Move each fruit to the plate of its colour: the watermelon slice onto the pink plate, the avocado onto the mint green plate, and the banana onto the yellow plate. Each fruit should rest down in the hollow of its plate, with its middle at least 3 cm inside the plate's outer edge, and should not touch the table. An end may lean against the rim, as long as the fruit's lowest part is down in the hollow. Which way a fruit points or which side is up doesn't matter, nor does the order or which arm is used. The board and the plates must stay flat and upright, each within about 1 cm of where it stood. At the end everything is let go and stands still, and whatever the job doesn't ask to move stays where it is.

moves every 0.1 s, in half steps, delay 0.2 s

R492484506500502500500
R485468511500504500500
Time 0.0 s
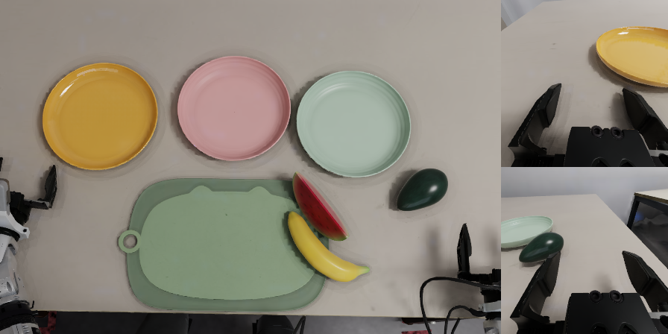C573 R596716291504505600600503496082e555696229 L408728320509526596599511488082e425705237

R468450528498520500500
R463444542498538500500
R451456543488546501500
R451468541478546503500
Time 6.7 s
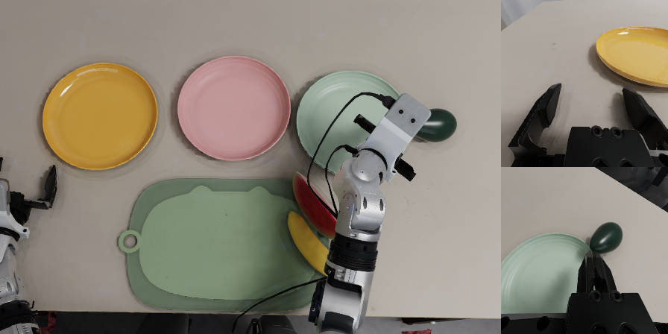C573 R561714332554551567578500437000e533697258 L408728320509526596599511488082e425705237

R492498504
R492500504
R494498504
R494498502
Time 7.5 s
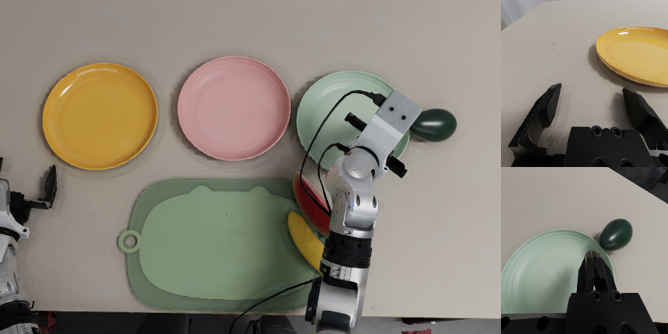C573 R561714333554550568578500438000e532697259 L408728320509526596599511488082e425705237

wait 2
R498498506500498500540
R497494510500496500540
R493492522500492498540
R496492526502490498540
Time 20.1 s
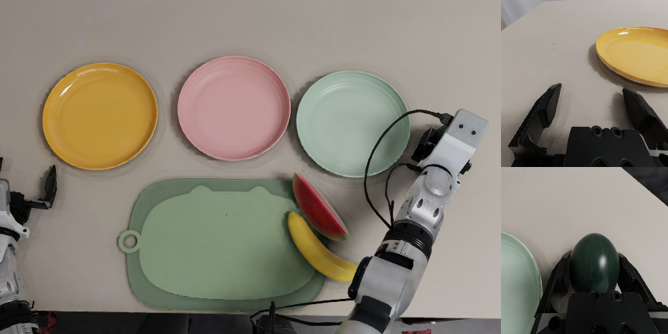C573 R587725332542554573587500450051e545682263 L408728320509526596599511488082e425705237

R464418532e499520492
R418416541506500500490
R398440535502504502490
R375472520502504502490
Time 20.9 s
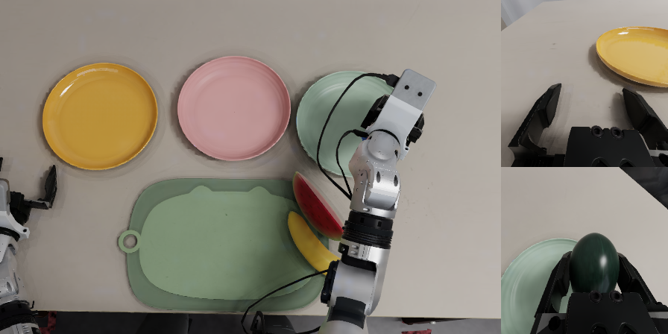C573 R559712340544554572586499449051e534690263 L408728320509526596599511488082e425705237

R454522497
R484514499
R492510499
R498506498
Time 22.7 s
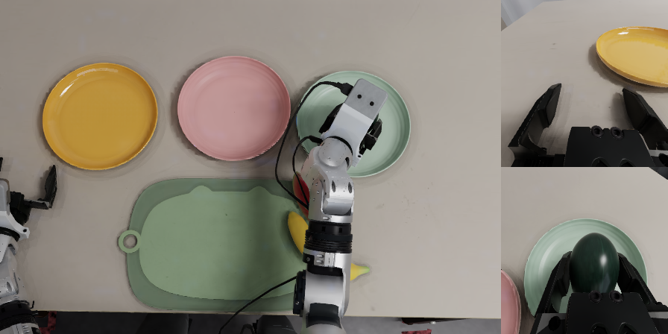C573 R549718339546554571584499446051e527695262 L408728320509526596599511488082e425705237

R500518502
R500514506
R500516506
R500516506
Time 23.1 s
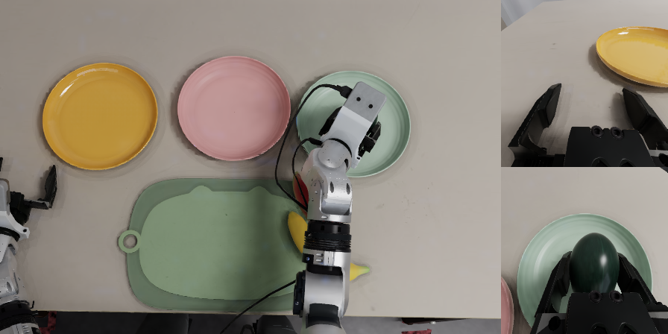C573 R549721339546555570584499445051e527695262 L408728320509526596599511488082e425705237

R500512506
R498510506
R500510506
R498510506
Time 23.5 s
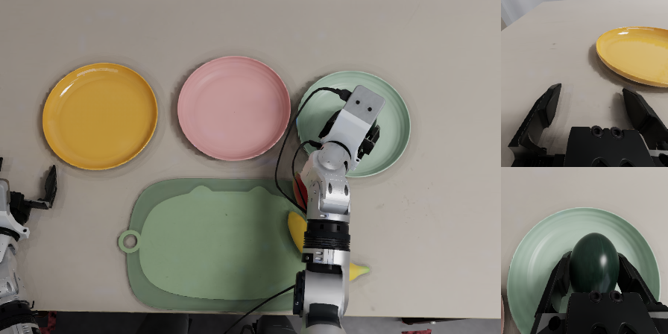C573 R550725339547555569584498445051e527695262 L408728320509526596599511488082e425705237

R498504506
R498498506
R498494506
R498496506
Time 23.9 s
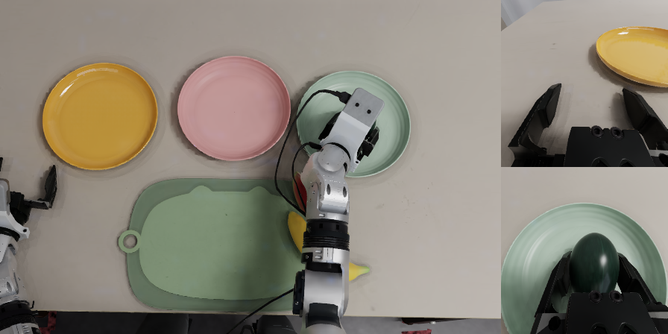C573 R550727339547555569584498445051e527695262 L408728320509526596599511488082e425705237

R498496504
R498496504
R500496502
R500496502
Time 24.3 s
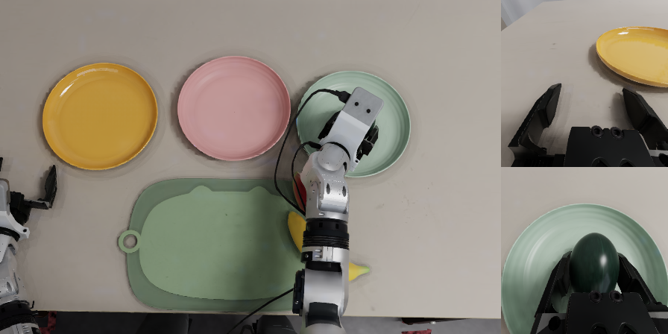C573 R550726339546555570584499446051e527695262 L408728320509526596599511488082e425705237

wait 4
R500498500500502500532
R500498500500502500532
R500500500500502500527
R500504498500500500507
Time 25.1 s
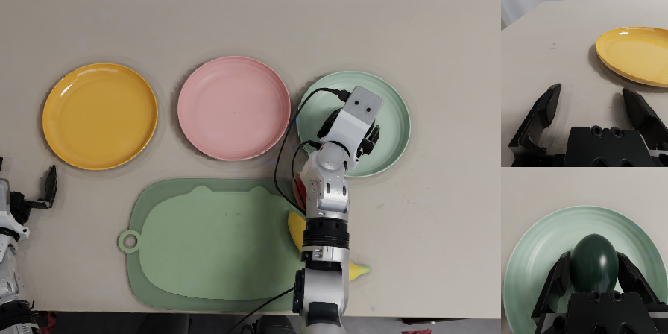C573 R550726340546554570584499446076e527694263 L408728320509526596599511488082e425705237

R498504498
hold
R500504498
R500482498
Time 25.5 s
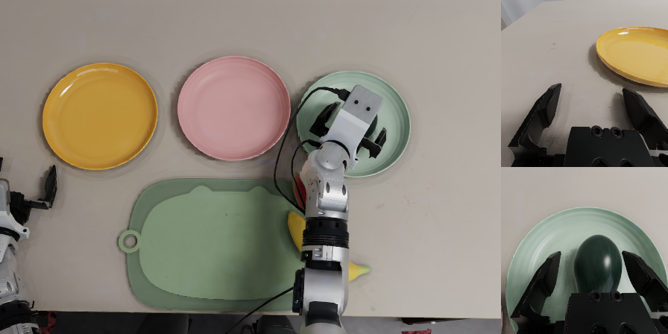C573 R549726340546554571584499446082e527695262 L408728320509526596599511488082e425705237

R500460498
R487442479498484500500
R473436458498470502500
R467442448500452500500
R461452450500442502500
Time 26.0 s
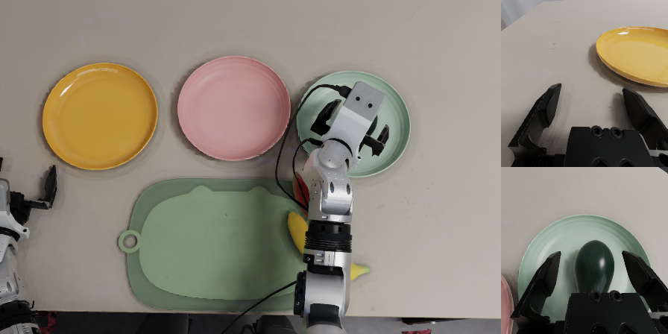C573 R549718336542554573587498451082e529696260 L408728320509526596599511488082e425705237

R461468448500436502500
R456474445498436504500
R466478436496438504500
R464480432492438504500
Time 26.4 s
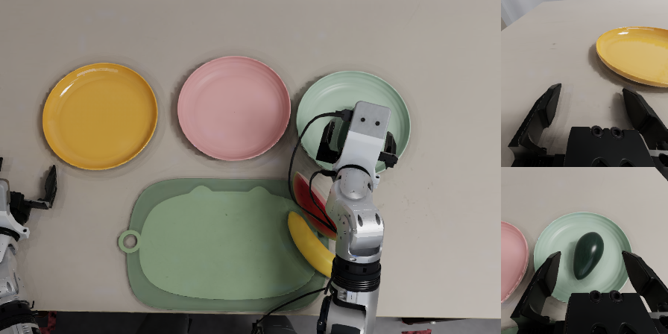C573 R545711327517553583598497482082e539699251 L408728320509526596599511488082e425705237

R473484426490440505500
R473486422488440505500
R481488415488442505500
R480490411488442505500
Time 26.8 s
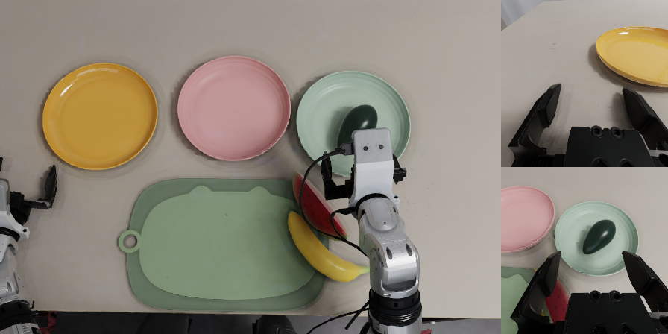C573 R541708315487559580598496519082e552695241 L408728320509526596599511488082e425705237

R482492413492444504500
R485490417494448502500
R486494443498462502500
R492496466502474500500
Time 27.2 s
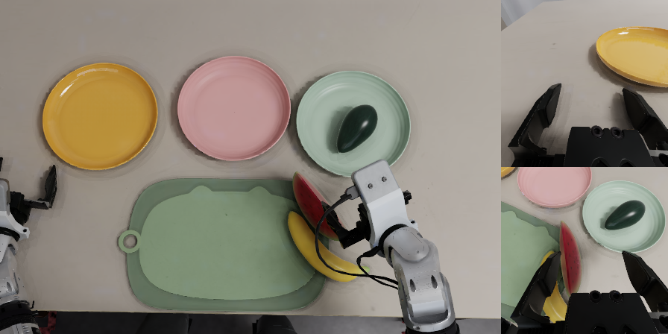C573 R537709298460565564585501552082e561687230 L408728320509526596599511488082e425705237

R499496488504488500500
R508496496
R512496501
R514496501
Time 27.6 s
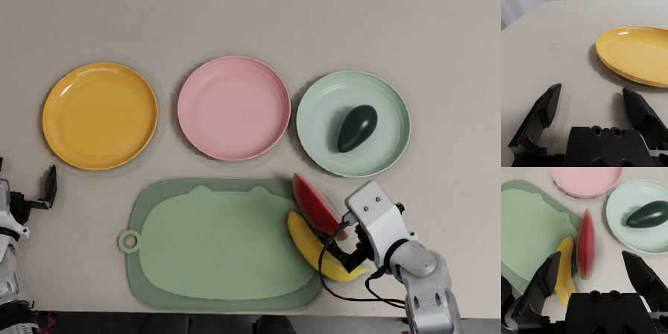C573 R534709294452564559578500563082e563684225 L408728320509526596599511488082e425705237

R514496501
R514496501
R512496501
R506498502
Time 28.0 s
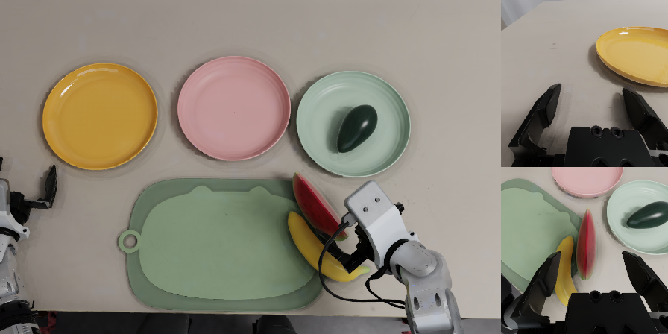C573 R535709294452565560578500562082e563684225 L408728320509526596599511488082e425705237

hold
hold
hold
R488518501498506502465
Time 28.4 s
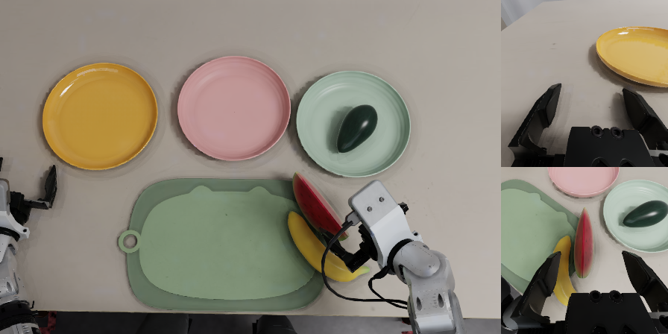C573 R536709294453565560579500562082e563684225 L408728320509526596599511488082e425705237

R474536504498510502465
R470552506498506502478
R478550507
R489542511
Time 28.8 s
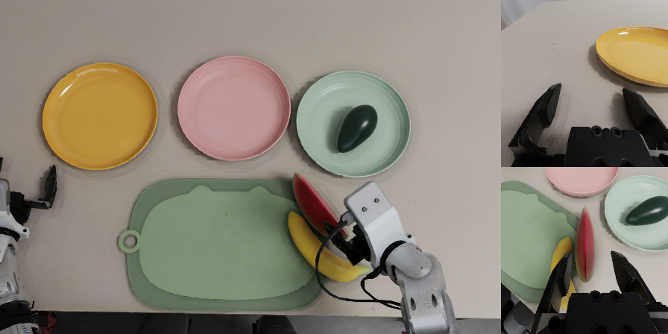C573 R533713295454565561581503558048e561687225 L408728320509526596599511488082e425705237

R493532508
R492526506
R492522506
R490520507
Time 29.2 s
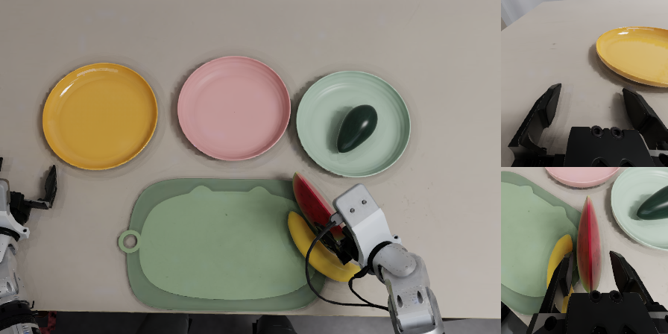C573 R532720296455565561581502558047e560690225 L408728320509526596599511488082e425705237

R490518507
R490516507
R490516507
R492512504
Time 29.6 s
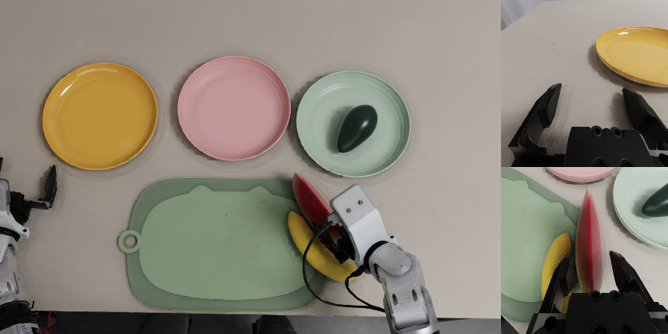C573 R532723297455565561581502558047e559691225 L408728320509526596599511488082e425705237

R492506503
R492500503
R492500503
R494500502
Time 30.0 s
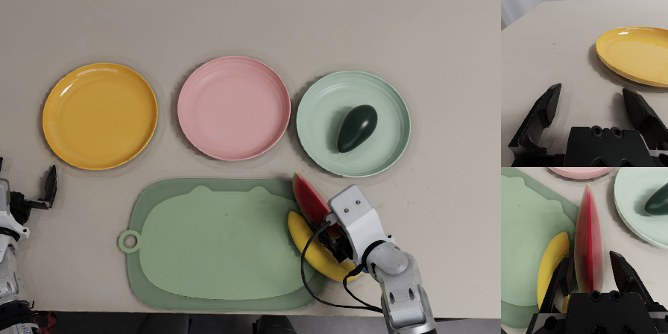C573 R531725297455565561581502558047e558692226 L408728320509526596599511488082e425705237

R494500502
R494498500
R496498500
hold
